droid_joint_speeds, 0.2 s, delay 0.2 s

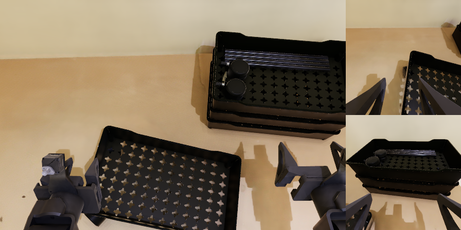R joints 1 4 -1 -113 -6 -1 42, 449 -215 186, 95 3 -32, 2 -100 -4, 99. L joints -2 -5 1 114 6 0 -52, 430 221 156, 87 -3 -49, -2 -100 1, 48. Camera 279 36 692, 43 1 -90, 0 -100 -1

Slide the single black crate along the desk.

[0.00, 0.00, 0.00, 0.00, 0.00, 0.00, 0.00, 0.01, 0.18, -0.16, -0.07, -0.03, 0.22, -0.11, -0.92, 0.66]
